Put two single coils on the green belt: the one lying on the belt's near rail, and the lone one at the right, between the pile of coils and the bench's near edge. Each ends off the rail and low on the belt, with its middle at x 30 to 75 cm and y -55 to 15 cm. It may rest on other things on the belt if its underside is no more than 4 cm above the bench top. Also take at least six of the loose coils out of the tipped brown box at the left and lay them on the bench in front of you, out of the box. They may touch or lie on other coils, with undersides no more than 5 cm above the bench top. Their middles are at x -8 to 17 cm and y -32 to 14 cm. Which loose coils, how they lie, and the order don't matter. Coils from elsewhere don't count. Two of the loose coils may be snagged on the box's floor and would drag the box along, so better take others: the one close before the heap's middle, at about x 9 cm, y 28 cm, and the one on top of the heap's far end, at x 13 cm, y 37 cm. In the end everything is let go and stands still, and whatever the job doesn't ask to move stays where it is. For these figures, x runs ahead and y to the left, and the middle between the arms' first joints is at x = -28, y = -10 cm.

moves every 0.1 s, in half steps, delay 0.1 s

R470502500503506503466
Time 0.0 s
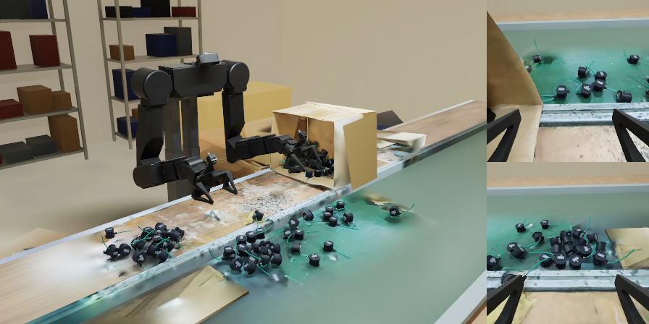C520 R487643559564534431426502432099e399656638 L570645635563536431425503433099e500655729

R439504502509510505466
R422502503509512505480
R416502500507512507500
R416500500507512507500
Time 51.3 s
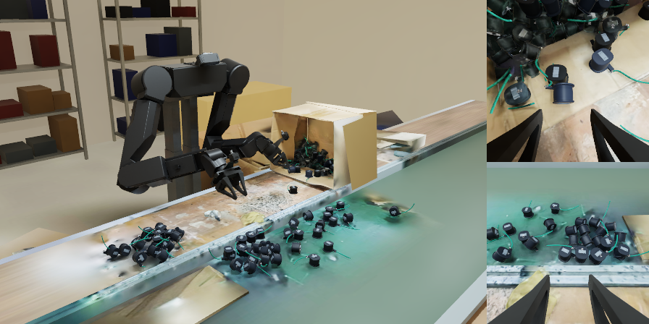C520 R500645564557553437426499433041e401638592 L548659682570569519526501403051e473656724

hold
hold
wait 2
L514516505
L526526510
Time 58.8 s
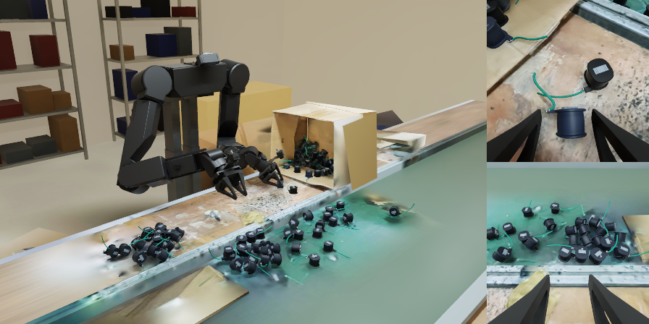C520 R500645564557553437426499433041e401638592 L541668652573568491484504401054e490657722

L541460535490478505500e474502484
L562476548496476502500e487500491
L541480535494482500500
L540480525494484500500
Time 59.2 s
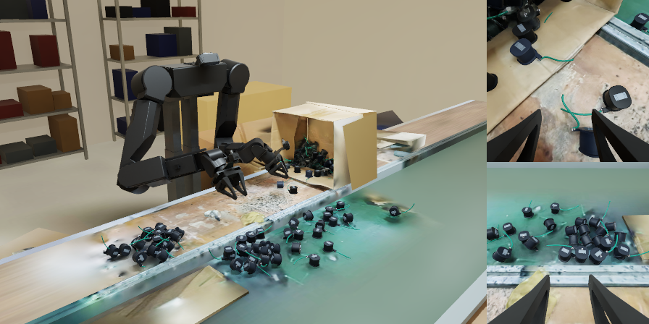C520 R500645564557553437426499433041e401638592 L548662658572569498495503400054e487657721

L551482536496480502500
L565480545497478500500e500502479
L545484530497484500500e488502478
L533490529494482500500
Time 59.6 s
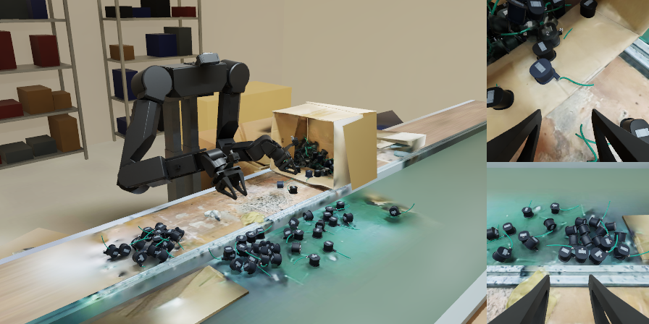C520 R500645564557553437426499433041e401638592 L558660665571570506505503400054e489657719

L526490518494488500500
L531492522497488500500
L528492520499490501500e495500482
L522494517499490501500e489500479
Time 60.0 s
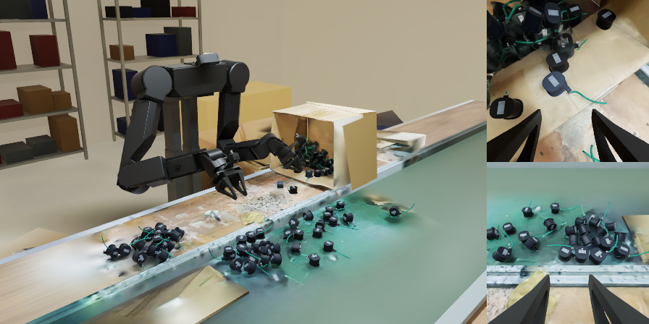C520 R500645564557553437426499433041e401638592 L563659668571570510512501401054e490657717

L518496516496490502500
L510498507497494500500
L513498509497494500500
L513500512500494500500
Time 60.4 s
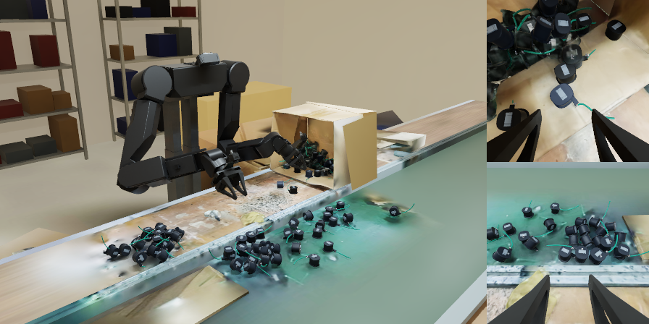C520 R500645564557553437426499433041e401638592 L566658671570570512517500401054e490657715

L515500513500492500500e492500485
L510500509e488500484
L504500504
hold
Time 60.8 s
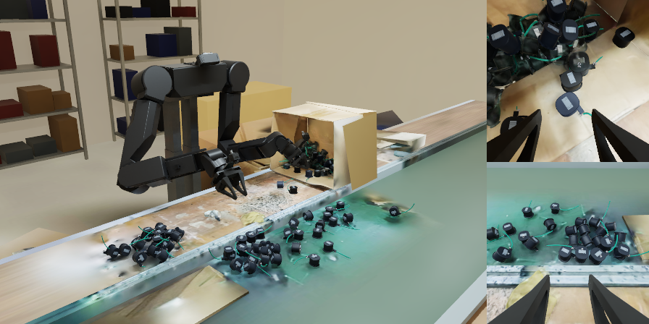C520 R500645564557553437426499433041e401638592 L568658673570570514520501402054e490657715

hold
hold
hold
hold
